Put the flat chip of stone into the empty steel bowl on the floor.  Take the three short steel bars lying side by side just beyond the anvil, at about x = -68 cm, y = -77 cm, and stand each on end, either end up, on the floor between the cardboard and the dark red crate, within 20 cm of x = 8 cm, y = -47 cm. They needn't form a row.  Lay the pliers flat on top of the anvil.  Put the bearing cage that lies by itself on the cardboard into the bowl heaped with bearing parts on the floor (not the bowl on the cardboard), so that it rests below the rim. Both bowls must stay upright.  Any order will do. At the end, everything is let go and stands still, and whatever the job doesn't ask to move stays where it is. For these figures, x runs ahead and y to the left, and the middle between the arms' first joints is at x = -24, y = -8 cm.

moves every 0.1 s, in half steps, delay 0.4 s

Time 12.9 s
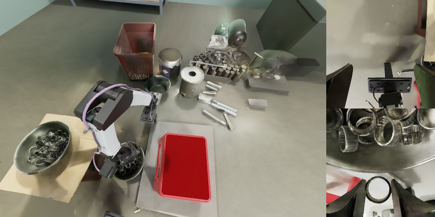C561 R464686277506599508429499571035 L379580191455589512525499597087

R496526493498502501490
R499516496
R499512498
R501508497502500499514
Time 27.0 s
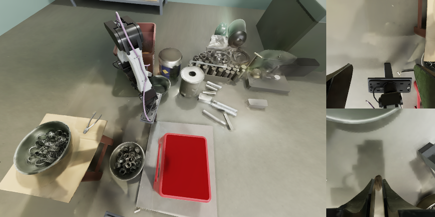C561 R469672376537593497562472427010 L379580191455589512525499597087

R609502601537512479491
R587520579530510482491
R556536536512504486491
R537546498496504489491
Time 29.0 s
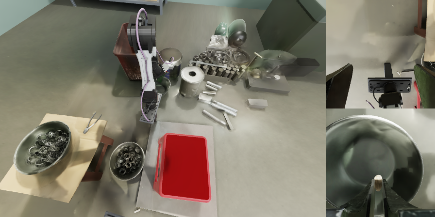C561 R502671401548587515533499405010 L379580191455589512525499597087

R499544530513500500491
R500564525511500501491
R500576519509500501491
R501580515509500501491
R499580511506500500491
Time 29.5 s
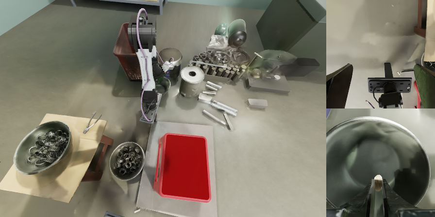C561 R502674403548586517533501405010 L379580191455589512525499597087

R499570509504500501491
R498560507503500501491
R499542511
R499530515504500501491
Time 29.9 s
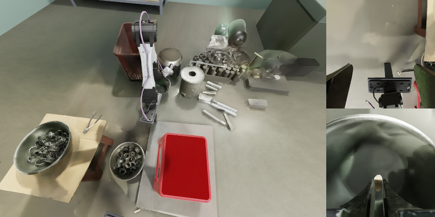C561 R503685404548586517532501405010 L379580191455589512525499597087

R499518517
R498512513503500501491
R497504511503500501517
R497502511503500501517
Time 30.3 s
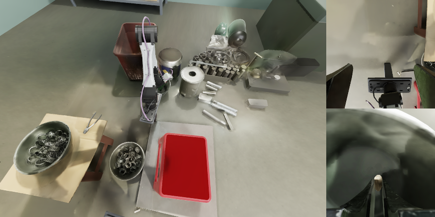C561 R503698401548587514532497405010 L379580191455589512525499597087

R498500507501500502514
R499500503
R498490492494500502500
R497478484490500501500
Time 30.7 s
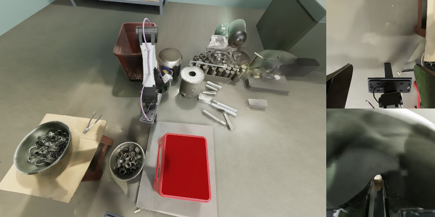C561 R503700401548587514532498405018 L379580191455589512525499597087

R496444474486500502500
R496410468482500502500
R500382462480504504500
R502376442473508509500
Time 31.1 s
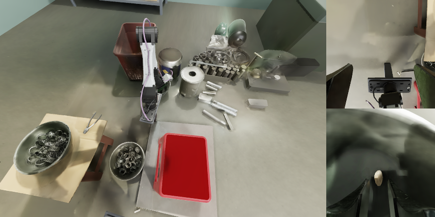C561 R503700401548587514532497405025 L379580191455589512525499597087

R515382430467518515523
R521386434465524522523
R532386470473530528513
R539382498481532532500
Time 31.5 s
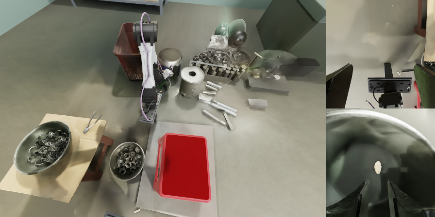C561 R503686401548587512532495405025 L379580191455589512525499597087

R552378529491530530500
R558374548500526527500
R571380557507522521500
R579392556510518518500
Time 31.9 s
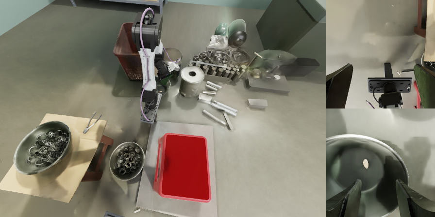C561 R512669398544590497517489402048 L379580191455589512525499597087

R595418547507514515500
R606434541506512513500
R620452532505510509500
R628462525506506504500
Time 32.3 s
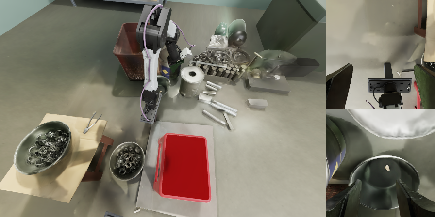C561 R529648412539592498500498400048 L379580191455589512525499597087

R634480511503504503500
R637494501503502501500
R634518485499498503500
R630536474496496506500
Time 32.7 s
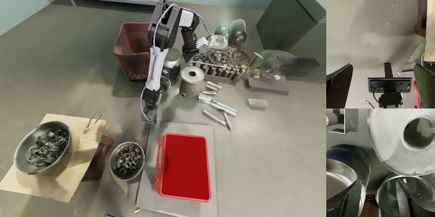C561 R553636420541591500489505401048 L379580191455589512525499597087

R617564464492494509500
R606584459491492511500
R582610454490492516500
R570622456491490518500
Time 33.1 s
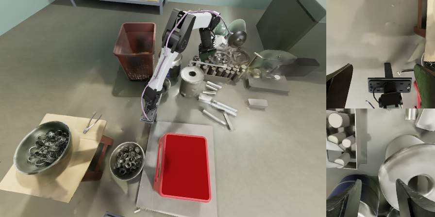C561 R580636419545589498483506402048 L379580191455589512525499597087

R551634458494490519500
R543638463497492518500
R527626474502494514500
R521614487505496509500
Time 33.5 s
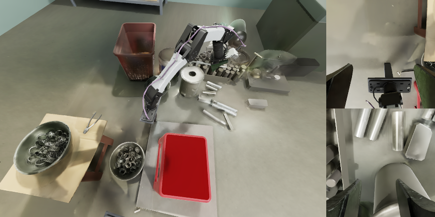C561 R600652409542590490481498402048 L379580191455589512525499597087

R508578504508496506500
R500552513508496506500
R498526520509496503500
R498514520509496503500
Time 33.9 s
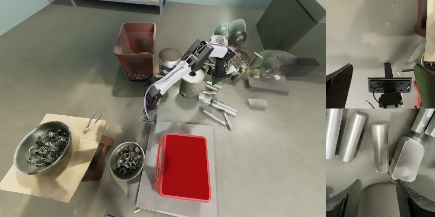C561 R606676398532593482482488402048 L379580191455589512525499597087

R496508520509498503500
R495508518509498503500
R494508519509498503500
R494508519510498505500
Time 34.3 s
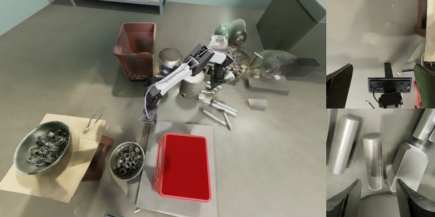C561 R606684396531593482483486402048 L379580191455589512525499597087

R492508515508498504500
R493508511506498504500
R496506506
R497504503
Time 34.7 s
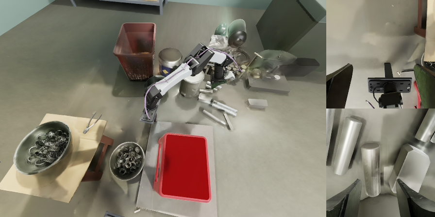C561 R607684397532593483483488402048 L379580191455589512525499597087

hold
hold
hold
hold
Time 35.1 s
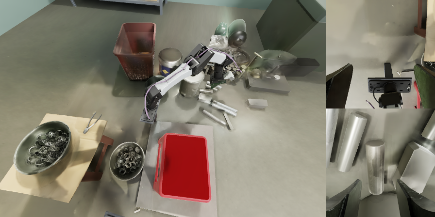C561 R606684398530594486484491402048 L379580191455589512525499597087

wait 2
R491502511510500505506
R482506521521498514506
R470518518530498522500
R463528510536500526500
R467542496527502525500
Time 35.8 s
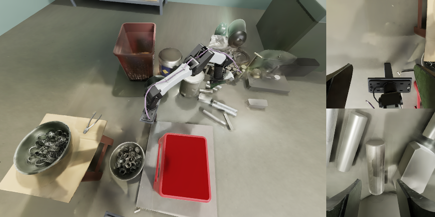C561 R606685398530595487484491402048 L379580191455589512525499597087

R479540492520504517500
R493540498513502506500
R489552499506500504500
R485562499
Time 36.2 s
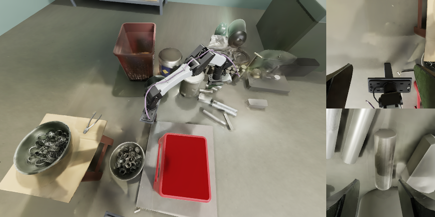C561 R602689400520598498485501401053 L379580191455589512525499597087

R484562497500500506500
R489552497
R494542502
R502530508
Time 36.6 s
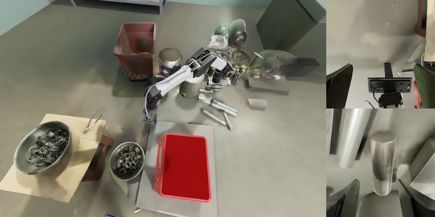C561 R602694400517598504483507402053 L379580191455589512525499597087

R508522510
R507514508
R502512508502500499500
R500512506
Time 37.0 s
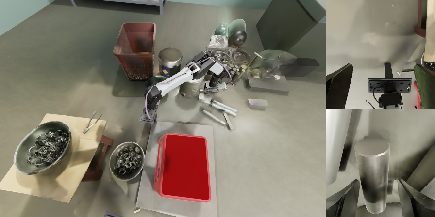C561 R599703398513599502483504401053 L379580191455589512525499597087

R499514504
R494514500
R494514500
R492514501501500502464
